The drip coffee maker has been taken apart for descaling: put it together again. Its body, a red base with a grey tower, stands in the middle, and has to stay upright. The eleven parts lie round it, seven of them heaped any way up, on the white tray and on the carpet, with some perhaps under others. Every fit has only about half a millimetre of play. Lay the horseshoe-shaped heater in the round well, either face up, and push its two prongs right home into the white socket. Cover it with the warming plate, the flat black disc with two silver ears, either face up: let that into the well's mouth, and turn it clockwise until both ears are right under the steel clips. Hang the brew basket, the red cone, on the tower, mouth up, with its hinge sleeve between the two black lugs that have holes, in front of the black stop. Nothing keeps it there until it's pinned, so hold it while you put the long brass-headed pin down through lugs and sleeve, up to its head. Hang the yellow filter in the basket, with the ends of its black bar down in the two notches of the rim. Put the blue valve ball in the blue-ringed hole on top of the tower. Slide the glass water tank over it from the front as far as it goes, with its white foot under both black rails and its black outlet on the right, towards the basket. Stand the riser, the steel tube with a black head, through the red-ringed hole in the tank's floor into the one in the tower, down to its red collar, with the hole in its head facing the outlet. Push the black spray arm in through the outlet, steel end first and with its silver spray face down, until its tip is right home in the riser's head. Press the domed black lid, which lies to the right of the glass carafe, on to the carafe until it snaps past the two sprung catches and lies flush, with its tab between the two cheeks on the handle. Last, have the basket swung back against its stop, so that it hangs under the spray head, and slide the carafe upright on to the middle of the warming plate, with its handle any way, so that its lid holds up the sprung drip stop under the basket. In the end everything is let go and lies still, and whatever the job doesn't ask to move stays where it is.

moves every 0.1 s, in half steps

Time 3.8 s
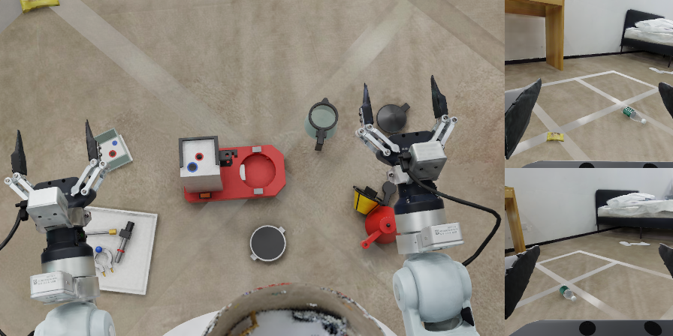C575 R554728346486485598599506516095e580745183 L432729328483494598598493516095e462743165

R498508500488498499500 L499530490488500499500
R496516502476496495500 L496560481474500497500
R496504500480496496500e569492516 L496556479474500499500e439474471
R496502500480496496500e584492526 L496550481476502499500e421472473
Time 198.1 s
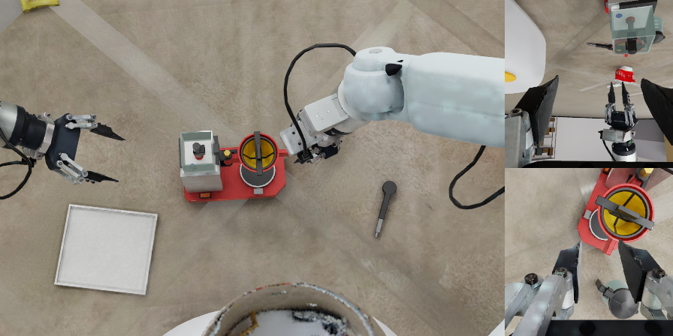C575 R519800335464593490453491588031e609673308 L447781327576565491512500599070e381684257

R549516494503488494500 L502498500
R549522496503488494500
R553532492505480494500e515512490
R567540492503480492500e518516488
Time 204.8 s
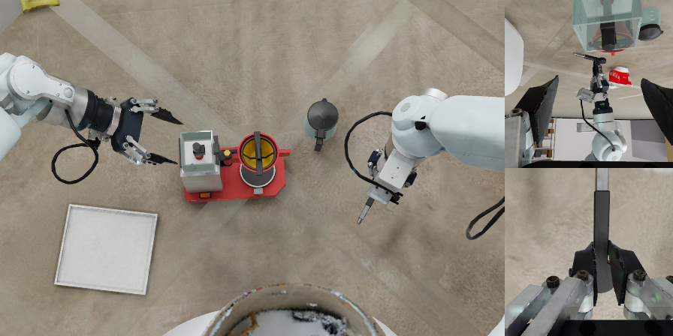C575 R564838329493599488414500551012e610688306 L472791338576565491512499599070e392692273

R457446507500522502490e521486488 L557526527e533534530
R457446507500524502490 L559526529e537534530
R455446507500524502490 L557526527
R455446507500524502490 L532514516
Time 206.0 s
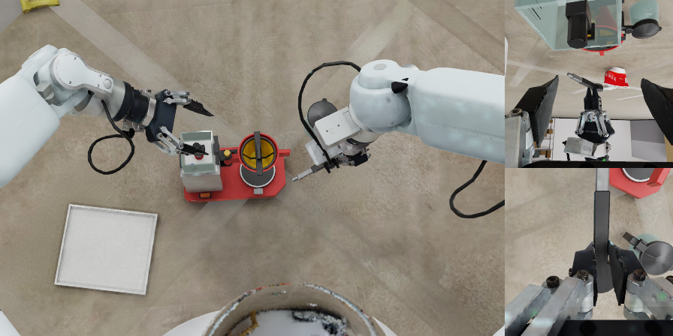C575 R539810335486599494453499588012e614683304 L484796343576565491512499599070e399698280

R440478511500522504490
R432484514498526504490
R436488513500522502490
R440492515500522502490
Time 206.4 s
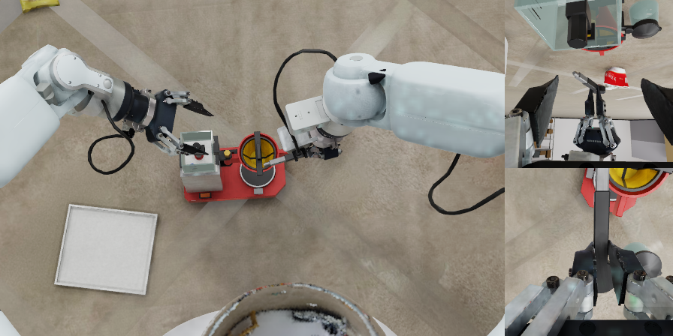C575 R525806338484599496472499596012e609686307 L484796343576565491512499599070e399698280

R440498511498522504490
R444500514500518504490
R463500510500512502490e470498515
R469504505500510502490e470490517
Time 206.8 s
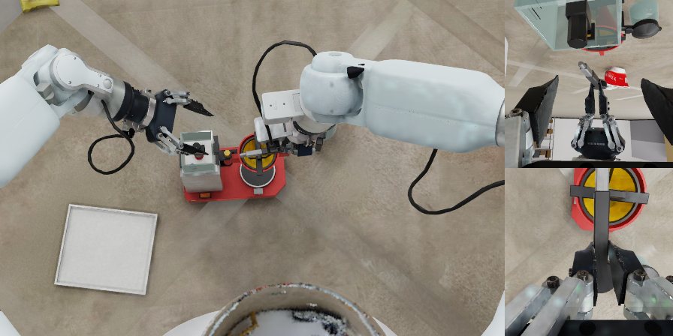C575 R516806340481598497484500599012e603688310 L484796343576565491512499599070e399698280

R475508507500508500490
R477510503500506500490
R479508504500506500490
R484506502e476486513
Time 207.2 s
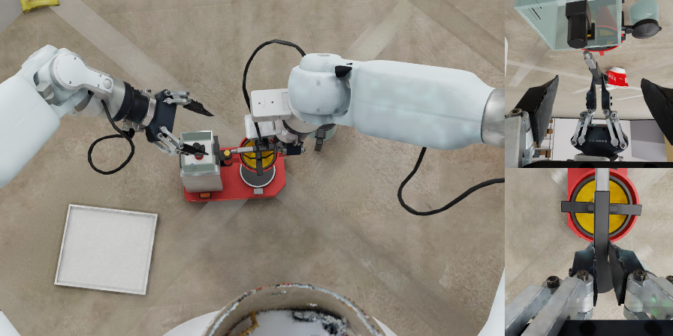C575 R512808341481598498489500599012e599689312 L484796343576565491512499599070e399698280

R483504504500504502490e474478515
R489504507500504500490
R487506505500504500490
R488504503
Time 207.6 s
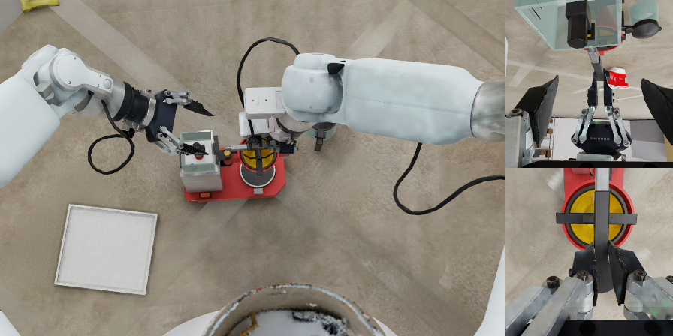C575 R509809342480598498492500600012e596687314 L484796343576565491512499599070e399698280

R492502499e481482510
R496500500e485478508
hold
hold
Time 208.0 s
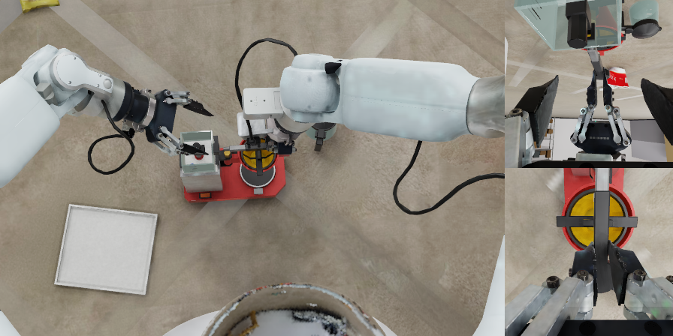C575 R509809342480598498492500600012e594685315 L484796343576565491512499599070e399698280

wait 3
R496500500498500500490
R492498499
R488498501
R484498498e466470514
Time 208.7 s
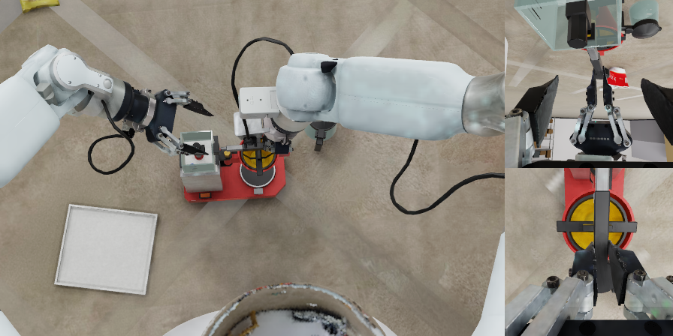C575 R507809342480598498492501600012e592685315 L484796343576565491512499599070e399698280

R488498499e466462514
R496500504
R494502501
R492500501e473478507
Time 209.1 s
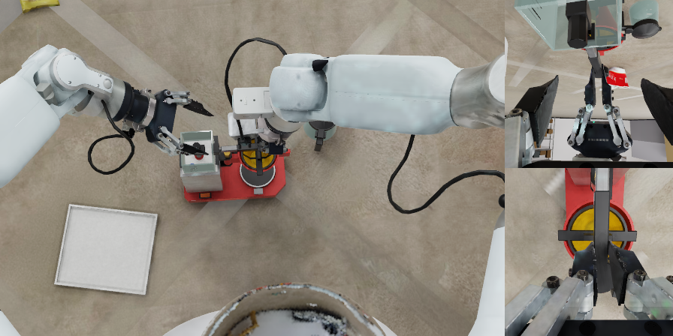C575 R505809341480598498492501600012e588680317 L484796343576565491512499599070e399698280

R490500501e469472508
R492500503
R492500501
R496500500
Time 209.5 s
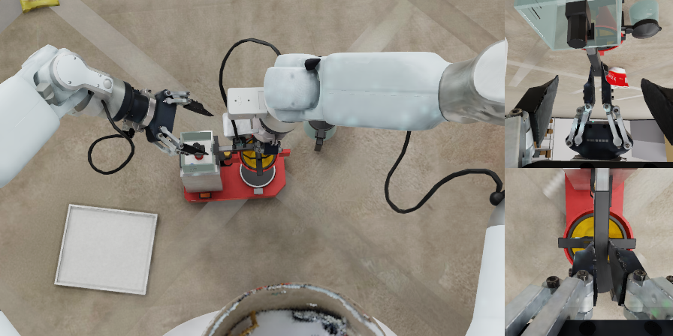C575 R503809341480598498492501600012e583677318 L484796343576565491512499599070e399698280

Re488488503
Re488488503
hold
hold
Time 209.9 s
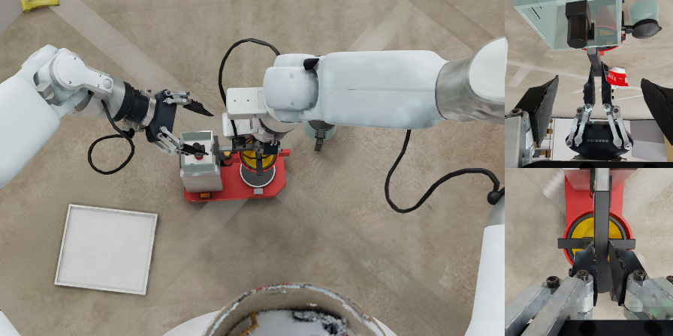C575 R502809341480598498492501600012e582675319 L484796343576565491512499599070e399698280

hold
hold
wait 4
R494500501
R488500501
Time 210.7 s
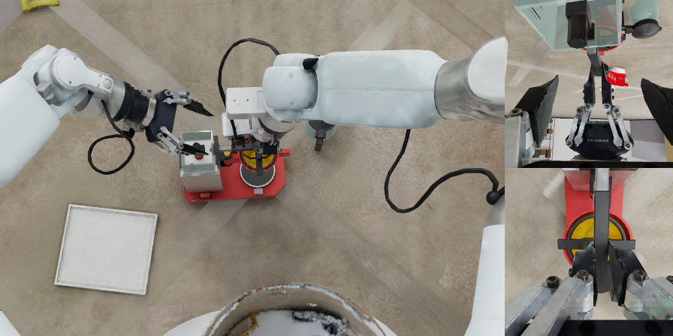C575 R502809341480598498492501600012e581675319 L484796343576565491512499599070e399698280

R488500499
R486500498e473484505
R484500498e469482505
R492500501
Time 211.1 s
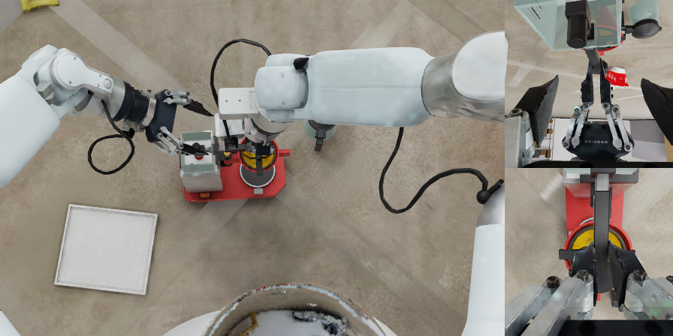C575 R499809341480598497492501600012e577673319 L484796343576565491512499599070e399698280

hold
hold
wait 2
R492500499498500502490
R488500501
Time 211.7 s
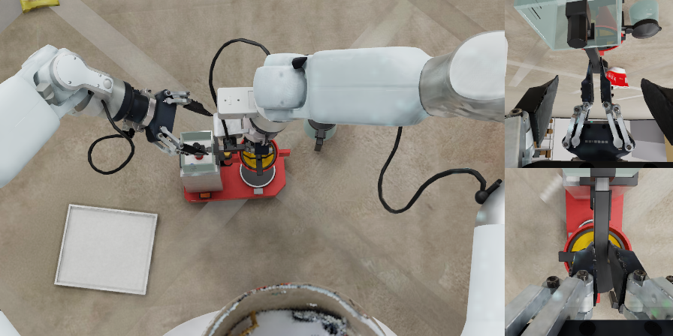C575 R499809341480598497492501600012e576673319 L484796343576565491512499599070e399698280

R488500501
R492498499e486492502
R496498498e488490501
hold
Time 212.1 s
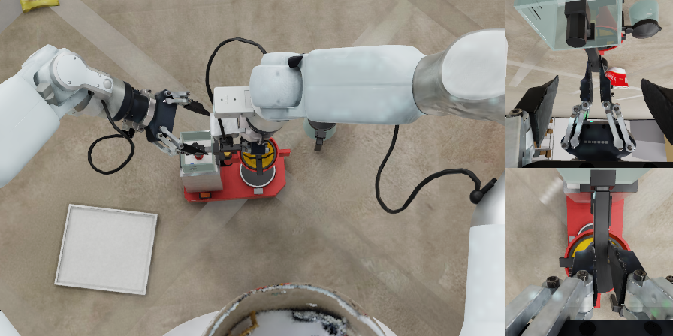C575 R497809341480598497492502600012e574673320 L484796343576565491512499599070e399698280

hold
hold
R500500500500500500514
R500500500500500500512
R500500500500500500509
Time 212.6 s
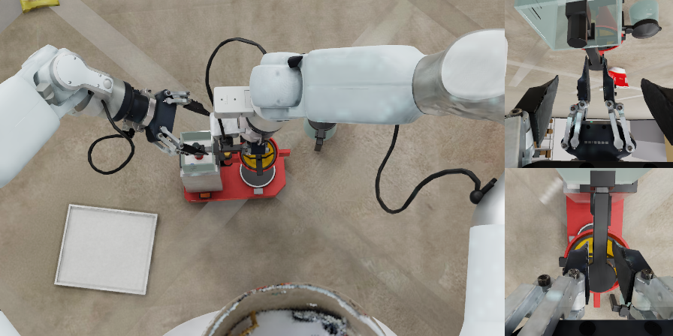C575 R497809341480598497492502600021e574672320 L484796343576565491512499599070e399697279

hold
hold
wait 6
R504480500 L475488489
R508460501 L450478476
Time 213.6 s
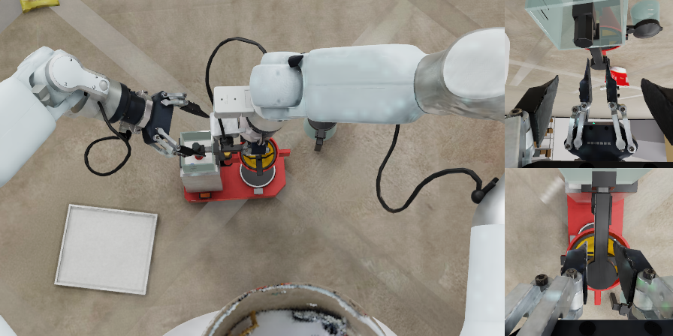C575 R497806341480598497492502600022e575671319 L481795342576565491512499599070e397696278

R510452503 L438474475
R520464504500510498513 L445474471
R530476505502518496513e517466494 L445472470
R532482506502520496509e511464493 L443474471
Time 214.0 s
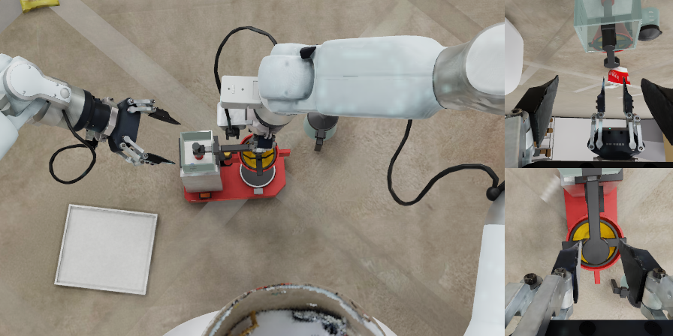C575 R501800342481598499499501600032e578665319 L470790337576565492512499599070e390692271

R536490506502522496500 L443474471
R537498508504524496500 L443472471
R534502506502524498500e509482495 L445474473
R528502501502524498500e498476496 L445474473
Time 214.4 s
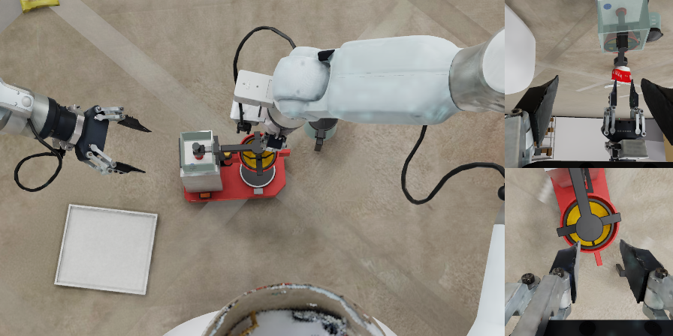C575 R508799344483598505519499598034e582661317 L456784331576565491512499599070e384688262

R537502510504524496500 L441474471
R534504504502524498500 L443474473
R539510509504530498500e506490497 L470486484
R541516507506534499500e500486498 L494496495
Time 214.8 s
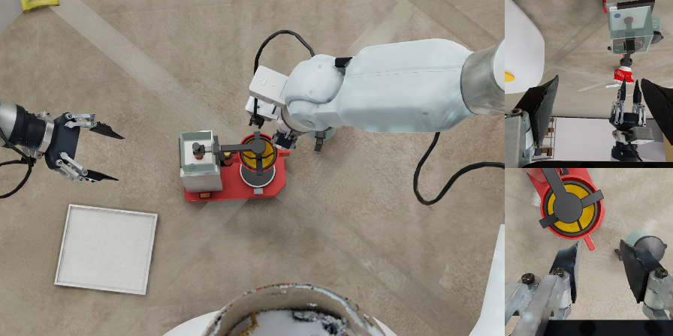C575 R514800345485598510537496593034e584660317 L447781327576565492511499599070e381685256

R549520510506536497500 L504498496
R544522505506536499500
R542528505506536501500
R538530502506536503500e510518499
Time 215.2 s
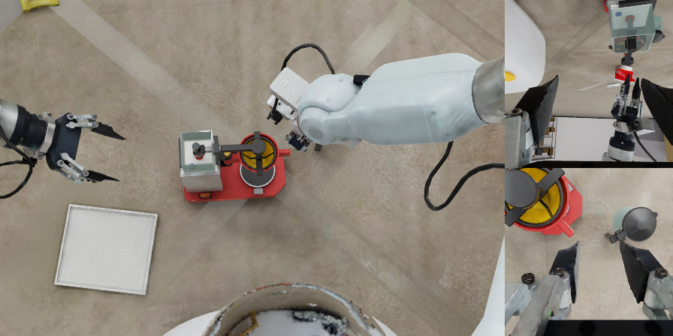C575 R523804348490598519561490579034e588662316 L448780327576565491512499599070e381685256

R536532506508538503500e510522501
R536534506508536501500
R532540500507536505500
R528542503509536505500
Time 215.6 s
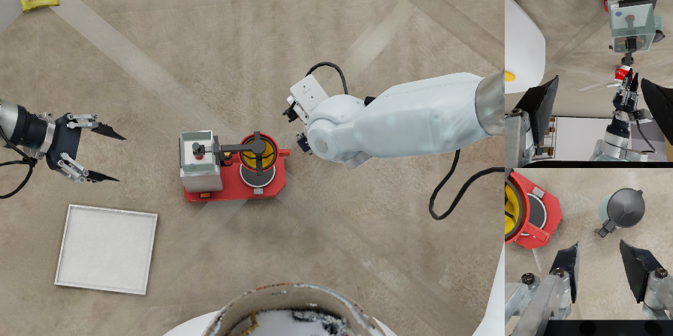C575 R531812350495596529582488556034e591670316 L448780327576565491512499599070e381685256

R524544501507536505500
R518544502509536507500
R518546504509536507500e517566492
R514550500509536507500e515572490
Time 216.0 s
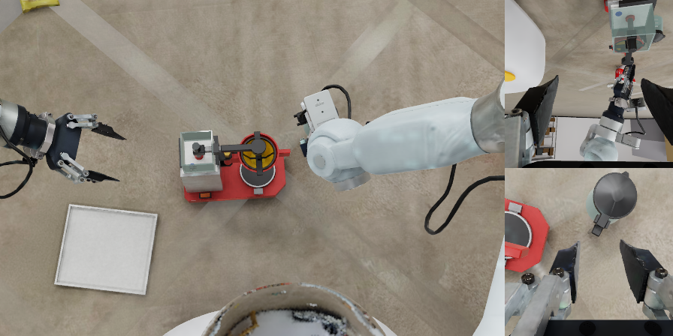C575 R535820351499593536593488534034e593680315 L448780327576565491512499599070e381685256

R508550501511536509500
R506552499511536509500
R504532498506520505500
R500528498506518505500
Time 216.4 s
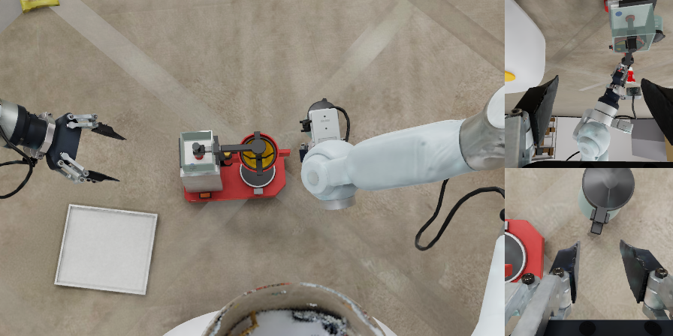C575 R536829351503590543599492510034e593693314 L448780327576565491512499599070e381685256

R499528506509524507500
R500532496505520507500
R500524500506516505500
R502520504506514505500
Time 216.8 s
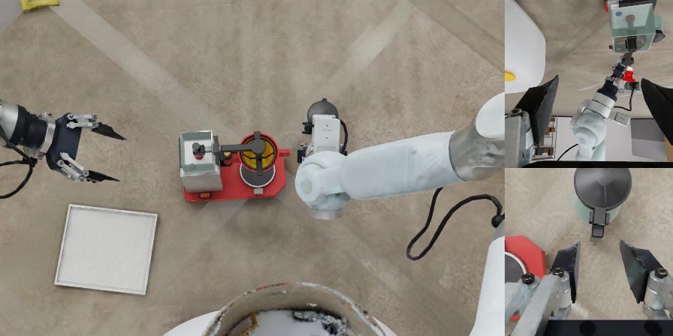C575 R536834351505588546600496497034e592699312 L448780327576565491512499599070e381685256

R500518500504512504500e503530488
R500516502504510502500
R502516502504510502500
R502514502504510502500
